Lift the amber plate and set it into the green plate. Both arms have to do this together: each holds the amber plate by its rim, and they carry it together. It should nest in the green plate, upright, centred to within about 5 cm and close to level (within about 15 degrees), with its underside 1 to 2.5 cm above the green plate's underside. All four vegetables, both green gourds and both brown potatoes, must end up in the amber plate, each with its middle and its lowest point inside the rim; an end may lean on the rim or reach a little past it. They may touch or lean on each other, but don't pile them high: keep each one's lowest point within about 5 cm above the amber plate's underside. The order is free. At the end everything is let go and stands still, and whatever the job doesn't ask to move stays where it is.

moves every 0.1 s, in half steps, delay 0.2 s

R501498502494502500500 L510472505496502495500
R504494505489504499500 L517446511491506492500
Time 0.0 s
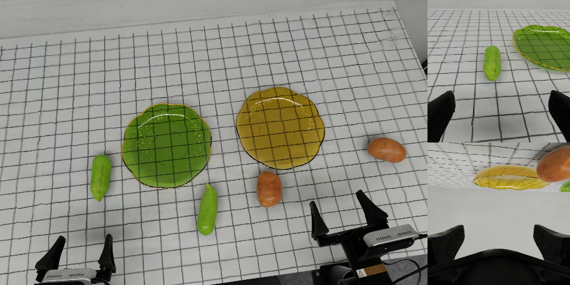C571 R569652272480521596402505478100 L430661251499540592600496503100

R505490506486504499493 L525424521488508489489
R506484508485506497493 L530416529488510486489
R506482508483506499500 L534418534487510485494
R505486506489504499500 L526444525490508488500
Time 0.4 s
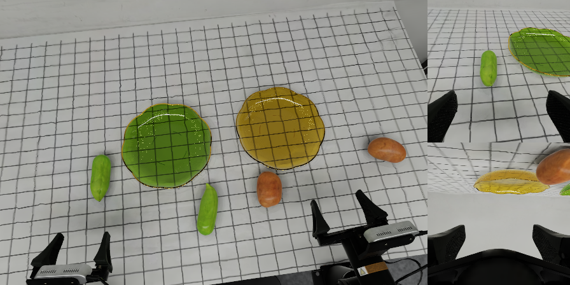C571 R569652272481528594402503480095 L432654253502545589600494501093

R503486510489504499494 L527448532490506488493
R503488513486504499494 L531448539487508488493
R506484516482506500500 L539438549486508486500
R505486512486504499500 L532450538490506488500
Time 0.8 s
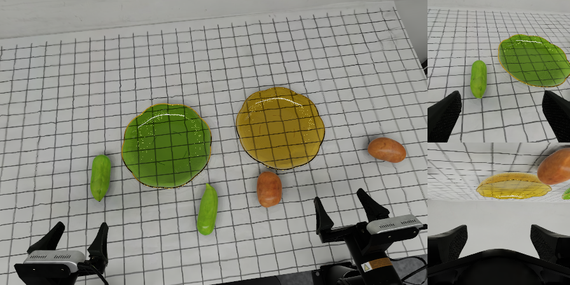C571 R570651274484537592402502482089 L436643259509551586599489497084

R503486513486504499494 L533456543490506488492
R503488516484504500494 L534460553487506490492
R504488520482504500500 L542454562485508489500
R504488517486504502500 L536464548488506489500
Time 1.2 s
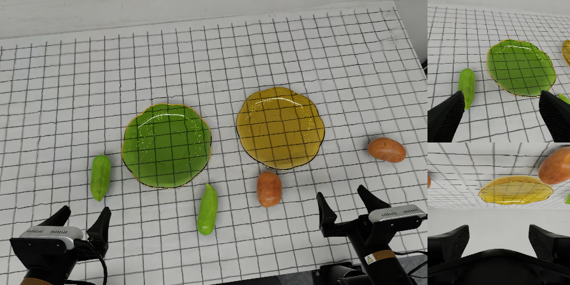C571 R570650275486546588401501484083 L441635266514556582598483494076

R503490519486504502493 L540470550488506489494
R502490521484504503493 L545474556487506488494
R504490526481504503500 L552472568485508489500
R504490520486502502500 L541478552489506491500
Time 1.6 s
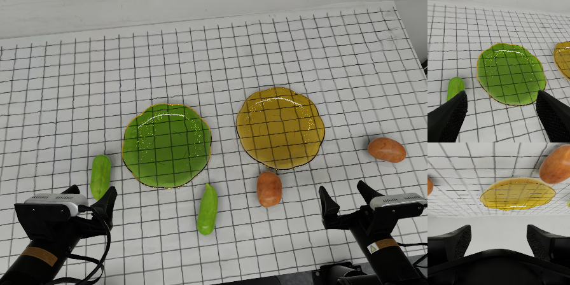C571 R571649278488554583401498487077 L446629275519561577597479492071

R504492523486502502494 L544486552489506491493
R504494526484502503494 L551494557487506490493
R503496531483502504500 L560488567485506489500
R502494524487502503500 L550490552489504491500
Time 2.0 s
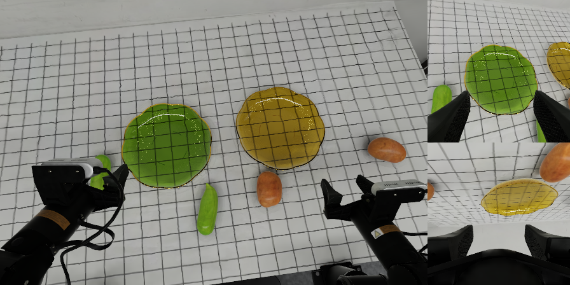C571 R571649281488562578401495489072 L453628285524566572596475491064

R504496526487502503493 L550498550488504492494
R505498530485502504493 L555504553487504490494
R506500535483502504500 L561508563485506492500
R503498529487500503500 L550506550489504493500
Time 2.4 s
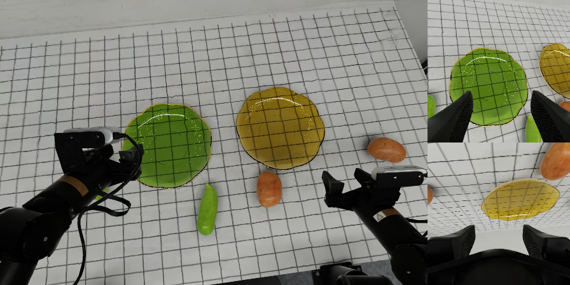C571 R572649285488568572401491491065 L460628294527569567595472490059

R505500530485500504493 L554510546489504493494
R506502535484502506493 L558514547488506492494
R507506539482502507500 L568520555487506490500
R505504530487502506500 L553516541489504493500
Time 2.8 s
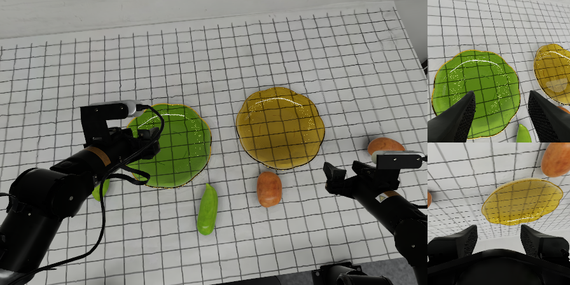C571 R573650290486574566401488493059 L468630303531573561594469490053

R506506532487500506494 L556522539489504493494
R507510536485500507494 L560526541489504493494
R509510542484500509500 L568532547486506493500
R507508533488500508500 L555526534489504493500
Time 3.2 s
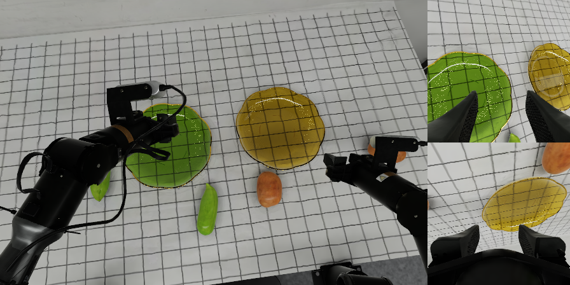C571 R573652295484579559401484496055 L475634310533575557594466490049

R507510533488500508493 L556530529489504493494
R508514538486500509493 L560534531489504493494
R511518543485502510500 L569540536486504493500
R510514533489500509500 L556532526489504493500
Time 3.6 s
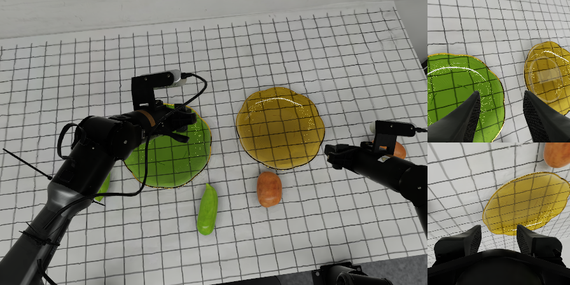C571 R574654300481583552402479498049 L483640317535578551593465490044

R510516533489500509493 L558536522488504495495
R511520538488500510493 L561542522489504496495
R513526544485500513500 L569548526488504495500
R510520533489500512500 L555540516490504495500
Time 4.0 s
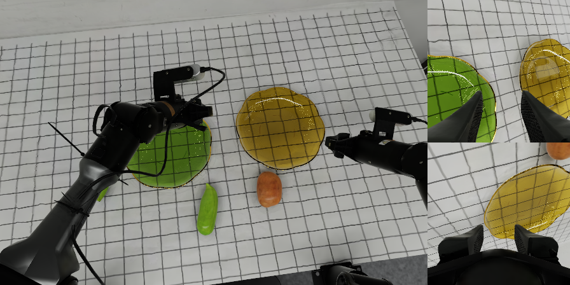C571 R576658307476586545404473501041 L493648323537581545592463491038

R512522532489500512493 L553542513490504495495
R514526535490500513493 L558546513490504495495
R517528538489500515500 L564550514488504495500
R513524531491500511500 L555544509489504496500
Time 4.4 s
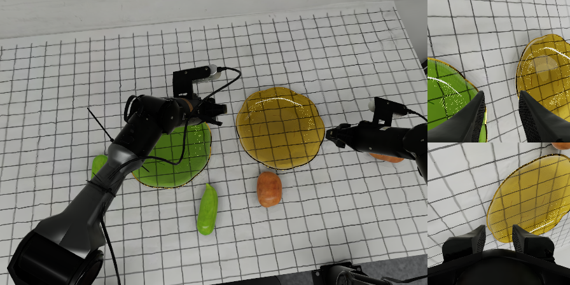C571 R578662311472587539406467504036 L499656326539583541592462491035

R509520526492500509494 L547538502490502495495
R507516520495498510494 L540530500493502495495
R507514518496498508500 L537522500495502497500
R507512515498498507500 L534518500495502497500
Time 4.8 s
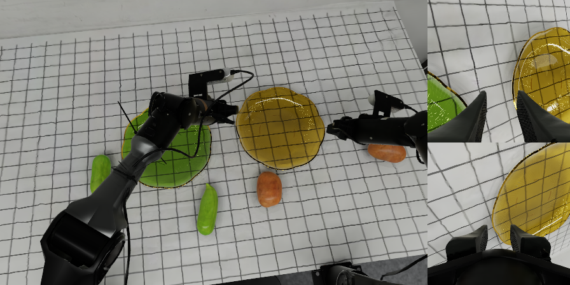C571 R580668317466588535408462508029 L507665328540585535592461492029

R506508513497500505500 L529514497495502497500
R505506512 L524512498
R505504512498500504500 L523510496
R505504512 L523508496
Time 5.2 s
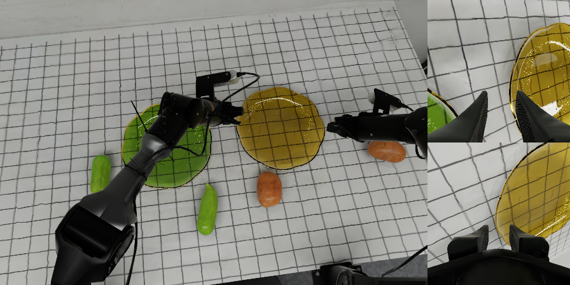C571 R581670319464587533409459509029 L510669328540585533592461492029

R503504510498500504500 L523508496496502495500
R502504509498498504500 L523506499
R502500506 L519502497
R501498504 L515498496
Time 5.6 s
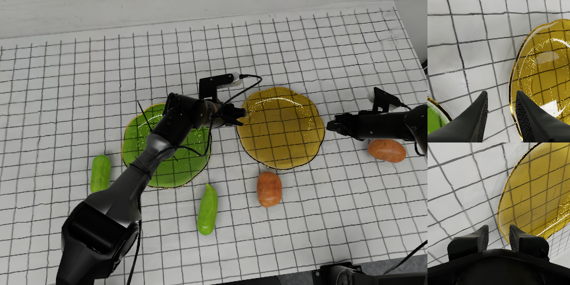C571 R582672320463587532410458510029 L512671329540586532591460492029

R501496504 L515496496
R501496504 L515494496
R501496502 L513494494
L513494494
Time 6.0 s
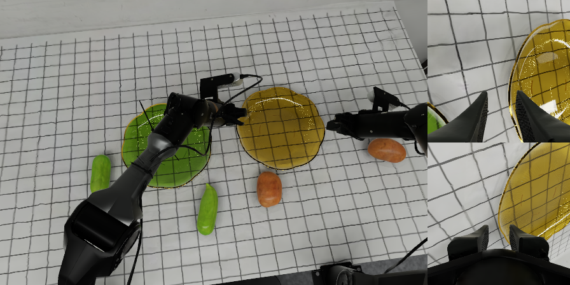C571 R582672320462587531410457510029 L512672329540586532591460492029

L509496495
L506496498
hold
hold
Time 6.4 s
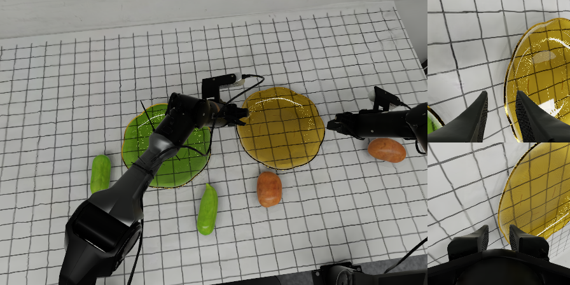C571 R582672320462587531410457509029 L513671328542585531591459492029

hold
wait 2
R493516504 L510516502
R484534506 L520534502
R478548505 L527546501
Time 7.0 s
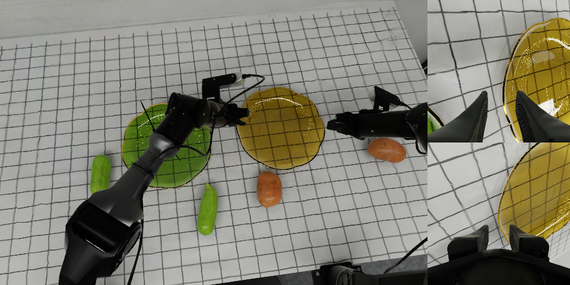C571 R582672320461587531410457509029 L514671328542585531591459492029

R475556505 L529550504
R479548502 L524540506
R484540503 L519530507
R491526502502502499471 L511514509504498499471
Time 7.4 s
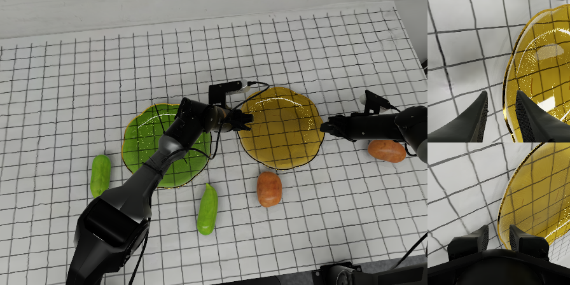C571 R579679321460586531411456509029 L518680327541586529591459492029

R496516501502502499471 L505502509504498499472
R497510500500502497486 L502496509504498499486
R497508500 L501498507504498499495
R497506500 L500498506
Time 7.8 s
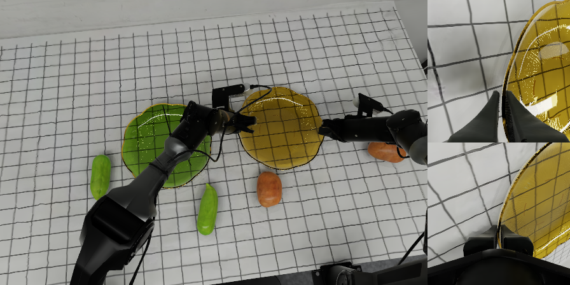C571 R578681321460586531411456509004 L519682327542586530591458493006

R499506498 L500498506
R499494498 L500486506
R499482498 L500474503
R497462497 L498454501
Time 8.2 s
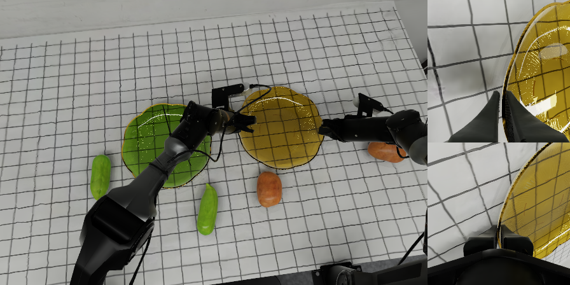C571 R578681321461586532410456509004 L519682328542586530591458494006

R497440497 L498434501
R500428500 L499422498
R497428500 L499420498
R499450498 L497442497
